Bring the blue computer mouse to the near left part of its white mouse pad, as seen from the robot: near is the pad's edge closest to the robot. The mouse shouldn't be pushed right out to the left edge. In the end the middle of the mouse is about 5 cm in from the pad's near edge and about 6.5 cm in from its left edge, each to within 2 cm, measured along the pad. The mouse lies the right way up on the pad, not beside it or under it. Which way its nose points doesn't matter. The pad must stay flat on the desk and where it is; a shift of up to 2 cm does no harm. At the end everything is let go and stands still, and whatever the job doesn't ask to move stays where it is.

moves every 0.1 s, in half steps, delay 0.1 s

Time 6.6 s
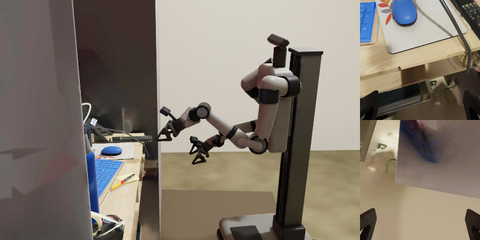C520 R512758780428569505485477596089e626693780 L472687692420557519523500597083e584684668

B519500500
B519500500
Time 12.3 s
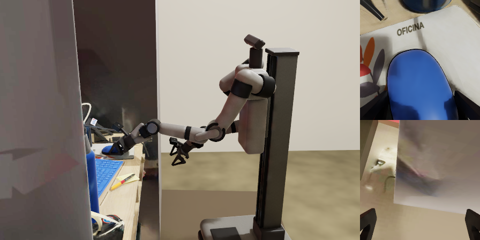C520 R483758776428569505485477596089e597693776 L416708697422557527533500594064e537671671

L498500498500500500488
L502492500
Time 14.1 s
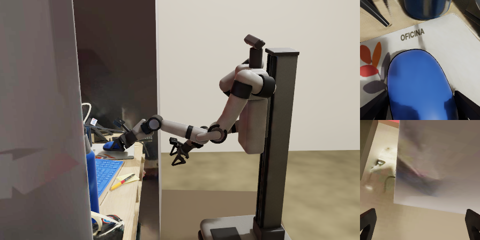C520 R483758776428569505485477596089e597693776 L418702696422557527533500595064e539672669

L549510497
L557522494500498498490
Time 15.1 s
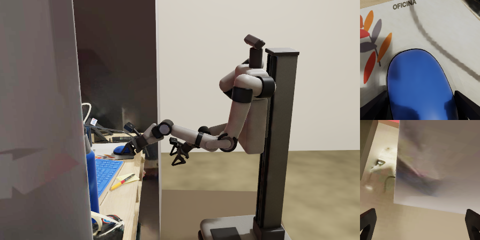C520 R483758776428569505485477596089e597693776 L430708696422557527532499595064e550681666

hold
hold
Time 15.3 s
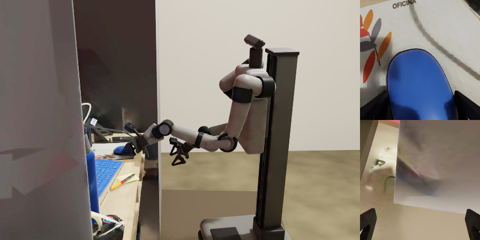C520 R483758776428569505485477596089e597693776 L430708696422557527532499595064e550681666

L500504500
hold
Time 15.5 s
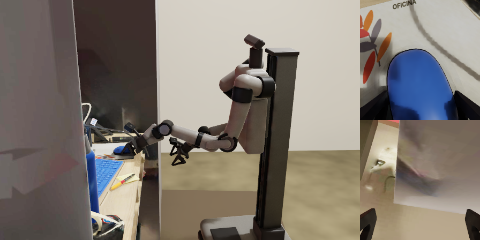C520 R483758776428569505485477596089e597693776 L430708696422557527532499595064e550681666

hold
L500502500498498500520
L500502500498498500520
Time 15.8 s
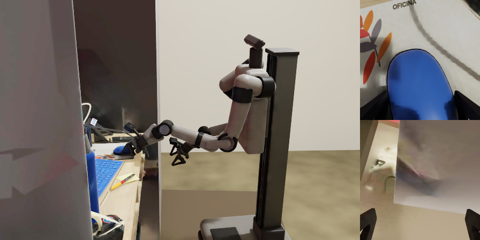C520 R483758776428569505485477596089e597693776 L430708696422557526532500595066e550681666

L500502498498498500516
hold
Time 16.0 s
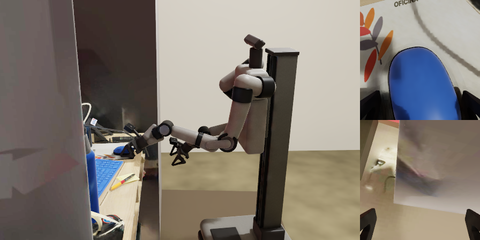C520 R483758776428569505485477596089e597693776 L430709695422557526531500595080e550681666

hold
hold
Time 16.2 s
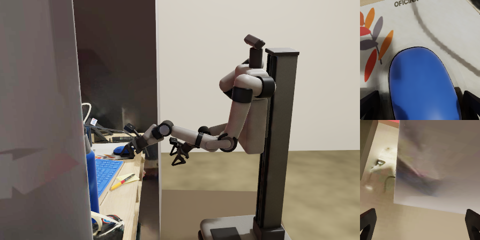C520 R483758776427569505485477596089e597693776 L430709695422557525531501595083e550681666

hold
L511486496
L524476491
L543454482
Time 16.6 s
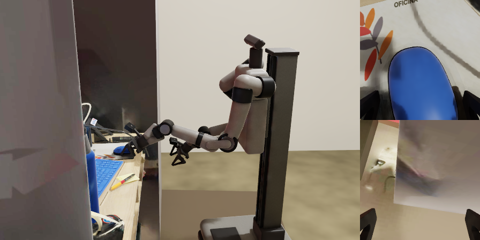C520 R483758776427569505485477596089e597693776 L431707695422557525531501595083e551682666

L561448473
L569444470
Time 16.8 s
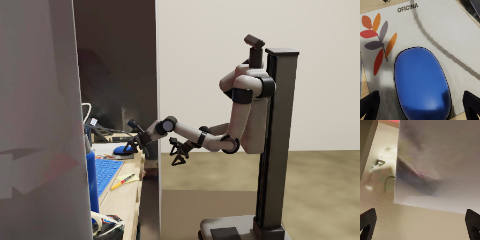C520 R483758776427569505485477596089e597693776 L436701694421557525531501595083e553683664

L571448468
L542472474
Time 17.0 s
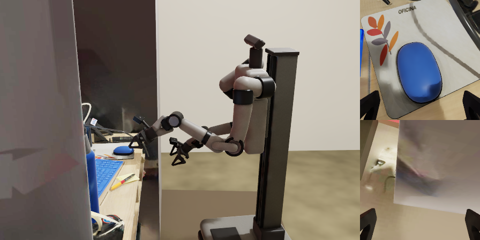C520 R483758776427569505485477596089e597693776 L443695692422557526532501595083e557685661

L514496486
L503508494
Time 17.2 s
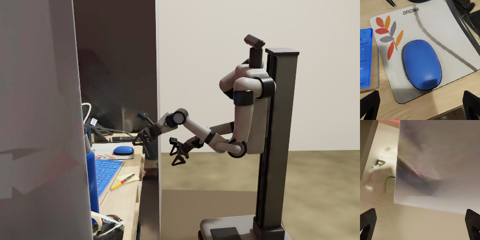C520 R483758776427569505485477596089e597693776 L446692690421556525531501595083e560685660

L503506496
L503506496
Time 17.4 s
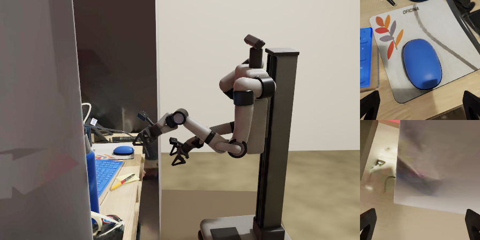C520 R483758776427569505485477596089e597693776 L446692690421556525531501595083e560685660

L501504494
L501502496
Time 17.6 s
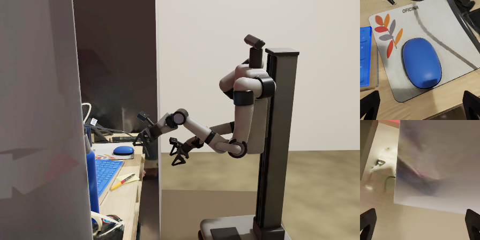C520 R483758776427569505485477596089e597693776 L446692690421556525531501595083e560685659

hold
hold
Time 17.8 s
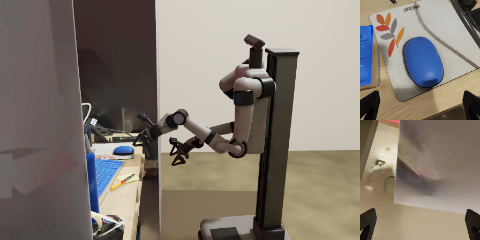C520 R483758776427569505485477596089e597693776 L446693690422557525531501595083e560685659

hold
hold
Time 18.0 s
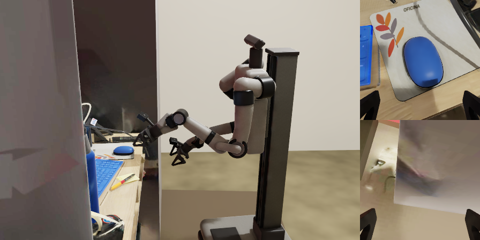C520 R483758776427569505485477596089e597693776 L446693690422557525531501595083e560685659

hold
hold
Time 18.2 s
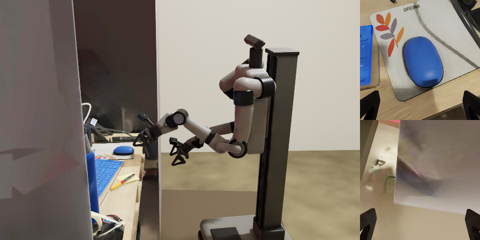C520 R483758776427569505485477596089e597693776 L446693690422557525531501595083e560685659

hold
hold
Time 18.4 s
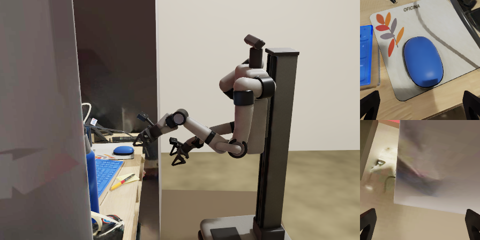C520 R483758776427569505485477596089e597693776 L446693690422557525531501595083e560685659

hold
hold
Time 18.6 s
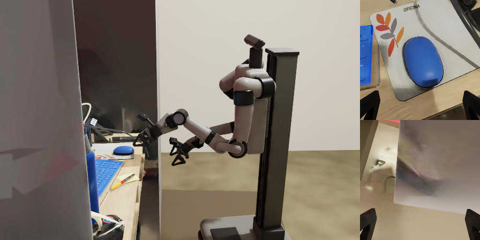C520 R483758776427569505485477596089e597693776 L446693690422557525531501595083e560685659

hold
hold
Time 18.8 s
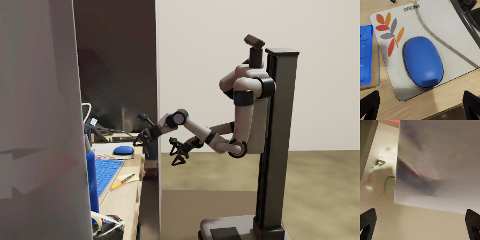C520 R483758776427569505485477596089e597693776 L446693690422557525531501595083e560685659

hold
